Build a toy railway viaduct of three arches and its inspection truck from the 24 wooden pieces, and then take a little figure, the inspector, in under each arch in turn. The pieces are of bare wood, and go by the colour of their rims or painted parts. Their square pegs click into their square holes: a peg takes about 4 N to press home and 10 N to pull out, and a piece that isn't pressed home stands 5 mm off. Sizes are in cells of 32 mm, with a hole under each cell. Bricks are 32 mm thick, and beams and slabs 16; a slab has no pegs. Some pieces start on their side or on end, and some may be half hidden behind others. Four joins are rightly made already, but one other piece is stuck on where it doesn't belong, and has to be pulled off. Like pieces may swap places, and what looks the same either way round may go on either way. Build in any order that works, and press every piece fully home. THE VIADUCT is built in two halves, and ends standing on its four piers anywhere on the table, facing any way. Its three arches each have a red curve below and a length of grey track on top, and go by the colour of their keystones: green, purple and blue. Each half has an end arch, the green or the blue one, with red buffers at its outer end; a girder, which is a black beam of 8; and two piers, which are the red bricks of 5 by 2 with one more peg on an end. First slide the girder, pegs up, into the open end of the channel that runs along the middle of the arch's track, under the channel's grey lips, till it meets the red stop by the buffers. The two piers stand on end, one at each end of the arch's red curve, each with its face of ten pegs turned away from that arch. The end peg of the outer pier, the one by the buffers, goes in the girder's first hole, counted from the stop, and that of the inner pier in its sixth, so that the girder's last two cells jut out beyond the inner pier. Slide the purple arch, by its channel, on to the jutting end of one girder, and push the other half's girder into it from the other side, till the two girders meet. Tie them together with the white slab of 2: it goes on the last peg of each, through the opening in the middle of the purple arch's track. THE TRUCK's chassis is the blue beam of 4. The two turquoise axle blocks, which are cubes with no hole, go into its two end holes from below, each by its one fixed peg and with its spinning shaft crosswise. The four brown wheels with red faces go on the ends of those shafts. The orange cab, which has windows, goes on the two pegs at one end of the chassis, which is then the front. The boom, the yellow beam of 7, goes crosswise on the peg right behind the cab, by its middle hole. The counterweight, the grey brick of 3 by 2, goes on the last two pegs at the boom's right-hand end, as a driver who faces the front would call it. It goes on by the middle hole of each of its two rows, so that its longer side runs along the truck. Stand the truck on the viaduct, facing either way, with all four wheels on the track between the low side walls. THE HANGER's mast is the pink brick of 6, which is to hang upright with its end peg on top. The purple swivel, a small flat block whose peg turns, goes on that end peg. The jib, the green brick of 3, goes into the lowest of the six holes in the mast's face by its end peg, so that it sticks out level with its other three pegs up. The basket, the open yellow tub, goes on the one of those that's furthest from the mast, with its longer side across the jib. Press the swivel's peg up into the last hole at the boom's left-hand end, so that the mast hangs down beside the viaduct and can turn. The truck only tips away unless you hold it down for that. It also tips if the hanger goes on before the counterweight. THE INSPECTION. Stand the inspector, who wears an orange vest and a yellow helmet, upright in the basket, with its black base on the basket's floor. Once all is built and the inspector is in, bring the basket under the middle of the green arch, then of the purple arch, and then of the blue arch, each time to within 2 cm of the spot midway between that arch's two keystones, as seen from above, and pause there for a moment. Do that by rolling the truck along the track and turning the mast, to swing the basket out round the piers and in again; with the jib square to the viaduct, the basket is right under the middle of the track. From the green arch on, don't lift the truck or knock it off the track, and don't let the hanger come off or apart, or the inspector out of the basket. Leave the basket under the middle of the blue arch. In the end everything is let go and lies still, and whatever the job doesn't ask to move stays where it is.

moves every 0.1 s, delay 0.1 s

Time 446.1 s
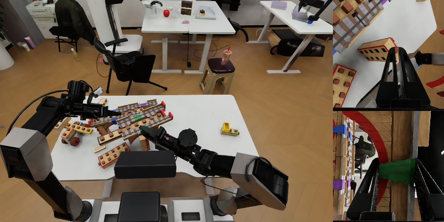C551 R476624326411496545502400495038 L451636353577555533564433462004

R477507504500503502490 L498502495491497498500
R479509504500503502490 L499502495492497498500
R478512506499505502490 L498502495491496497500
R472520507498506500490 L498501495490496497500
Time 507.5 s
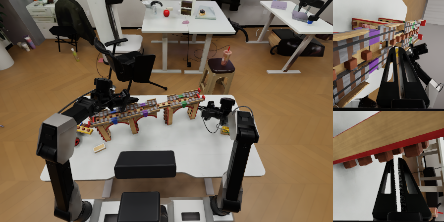C551 R552681404432534565514419556006 L466644383570547554542412522003

R484500496
R479500495
R477500494499497501500
R476500493499497501500
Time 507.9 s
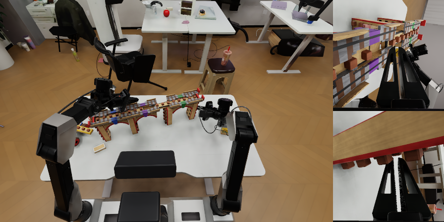C551 R550681404434534567515418556006 L466644383570547554542412522003

R475500492499496501500
R476500492500496501500
R477500492500496501500
R478500492499496501500
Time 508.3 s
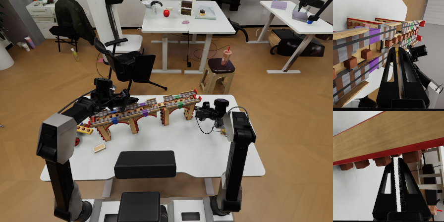C551 R545681403434534567515418555005 L466644383570547554542412522003

R479500492499496501500
R479500492499496501500
R479500492499496501500
R481500492500495501500
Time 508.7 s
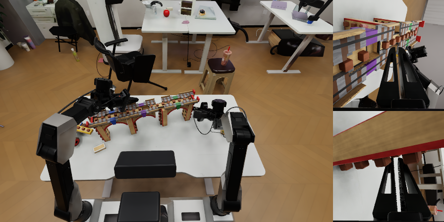C551 R542681403435534568515418556005 L466644383570547554542412522003

R482500492500495501500
R482500492499496501500
R483500493499496501500
R484500493499495501500
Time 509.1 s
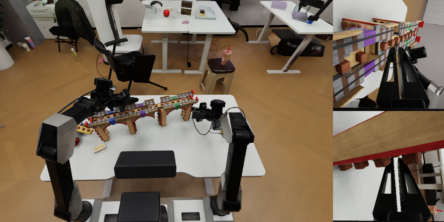C551 R541681402435534568515418555005 L466644383570547554542412522003

R486500494499495502500
R487500494499496501500
R488500494499496501500
R488500494499496501500
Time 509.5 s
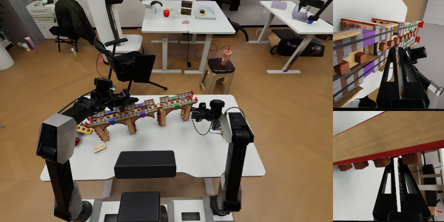C551 R540681401434534567515418556005 L466644383570547554542412522003

R490501495500496501500
R494501497
R498501499
hold
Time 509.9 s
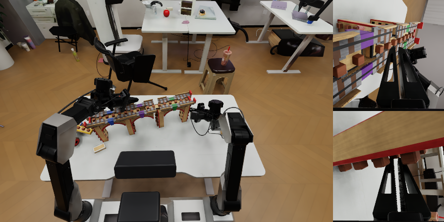C551 R537680400432534565514419556005 L466644383570547554542412522003

hold
R496500501
R493500502
R490500502
R491501502
R493500501
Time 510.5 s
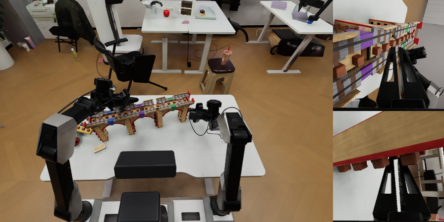C551 R534681400431534564513419557005 L466644383570547554542412522003

R494500501
R494500500
R495500500
R496500499
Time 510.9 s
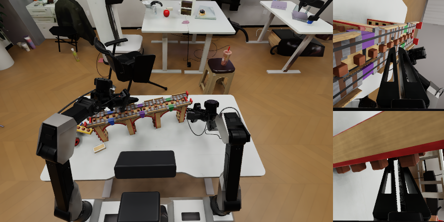C551 R531680400431533564513418556005 L466644383570547554542412522003

R496500499
R498501500
R498501500
hold
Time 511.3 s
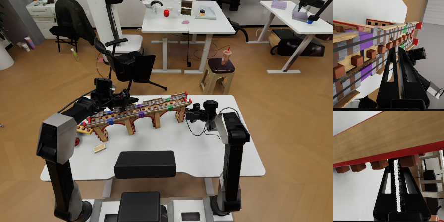C551 R531680400432533565513418556005 L466644383570547554542412522003

hold
hold
R508498502 L491496491502502501540
R516495504 L483491482505503502540
R516495505 L476488475506503502536
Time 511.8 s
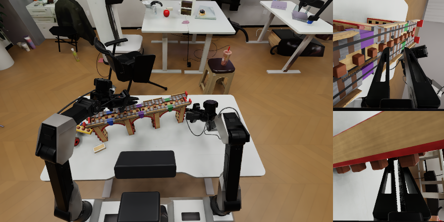C551 R531680399430534563513419557005 L465644382571547553544412519027

R515497506500503500500 L474487472507504503517
R514498506501504499500 L475490472506503503506
R514498506501504499500 L475495472506503503500
R514498506501504499500 L475498470507504504500
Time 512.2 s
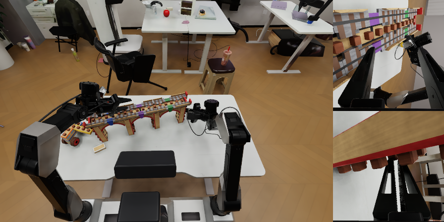C551 R531680399429534561512420559005 L456640371572545553549413507053

R514498506501504499500 L476500471507504504500
R511499505501504499500 L476504471508505505500
R507499503 L475510472508505506500
R503499501 L477511476507504505500
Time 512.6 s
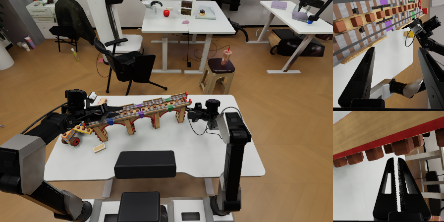C551 R533680400431534563514420558005 L447640359573544553555417492053

R502499501 L478515479508505505500
L477519479509506507500
L481517485506504505500
L482517485507504505500
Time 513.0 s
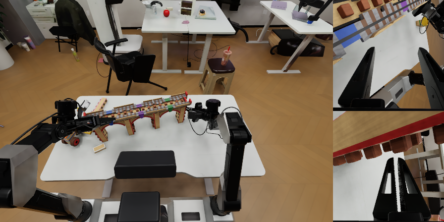C551 R534680400431534564514420558005 L439646351573544552562425477053

L479521483510506507500
L483517486506504504500
L483518487506503504500
L480522485509506507500
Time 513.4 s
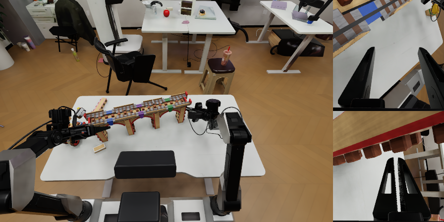C551 R534680400431534564514419558005 L433653345574544551565434463053

L483519487505504505500
L483519488505503505500
L481523485509506507500
L485519488504503504500
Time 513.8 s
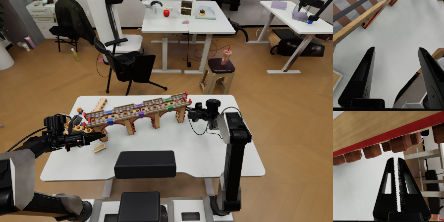C551 R534680400431534564514419558005 L426661340574545551568448448053

L485519488503502504500
L482522485507506507500
L480525483506506506500
L480524485506505505500
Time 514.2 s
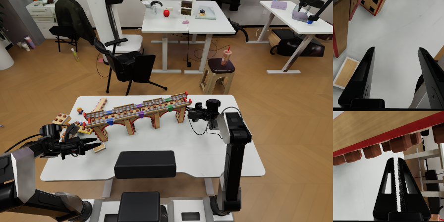C551 R534680400431534564514419558005 L420669335573547549567461437053

L480522488507506505500
L481520490507506505500
L478521496508507506500
L476521500509508506500
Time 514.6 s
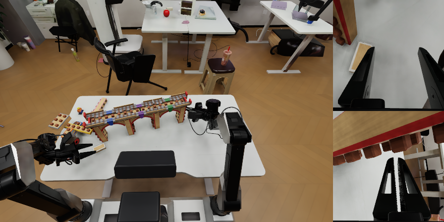C551 R534680400431534564514419558005 L412677330574548547562478425053

L476520506506507505500
L479518509504505504500
L483514509504504503500
L487512506504503502500
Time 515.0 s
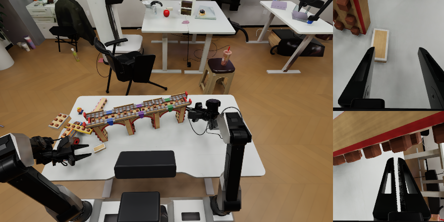C551 R534680400431534564514419558005 L404685332575549545555492417053

L492507503
L496507503500501501500
L497507504501502502500
L498507504
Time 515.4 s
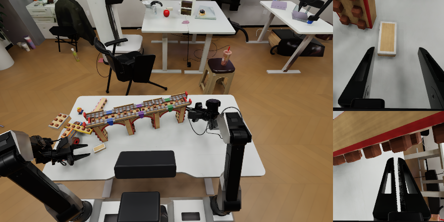C551 R534680400431534564514419558005 L401688334575549544553495415053

L498507504502501501500
L498507504502502501500
L499507504501502501500
L499507504501501501500
